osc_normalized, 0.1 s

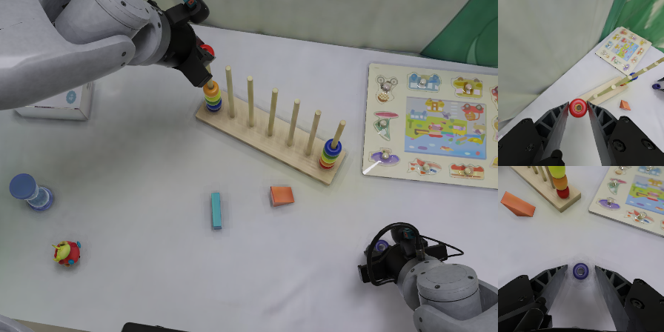R 286 -240 33, 45 21 -87, 41 -91 -1, 43. L 490 95 243, 36 -35 -86, -70 -71 0, 28. Camera 81 -39 1092, 28 4 -96, 16 -99 0

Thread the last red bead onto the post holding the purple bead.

[-0.004, 0.001, -0.008, 0.000, 0.000, 0.000, -0.11, -0.003, -0.001, -0.008, 0.000, 0.000, 0.000, 1.00]
